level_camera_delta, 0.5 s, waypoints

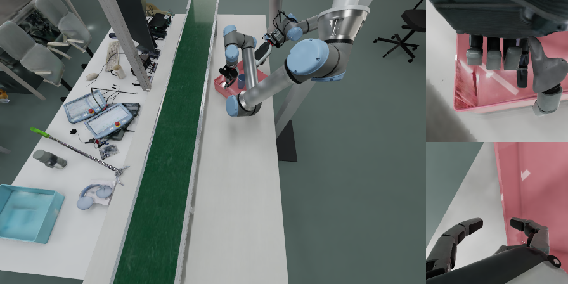R 375 981 1189, 19 90 39, -75 39 -53, 42, tips 18 108 194, 20 165 190, 5 133 125, -17 130 124, -39 129 119. L 100 981 964, -48 82 -30, 41 52 75, 42, tips -28 101 198, -27 159 195, -13 128 130, 9 128 128, 30 129 121. Camera 1105, 0 89 45, 100 0 0

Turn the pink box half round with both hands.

R499563498500501499508i500499500 L497562500500501500508t500501500i500500500m500500500
